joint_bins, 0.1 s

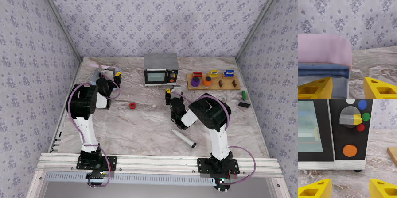R joints 40 118 38 70 37 6, 408 -94 75, 99 5 -14, 5 -100 0, 39. L joints -2 118 45 69 10 -1, 510 258 112, 98 -21 -7, -21 -98 1, 32. Camera -167 13 906, 53 4 -85, 3 -100 -2

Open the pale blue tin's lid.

128 128 128 128 128 128 109 128 130 130 129 128 128 87
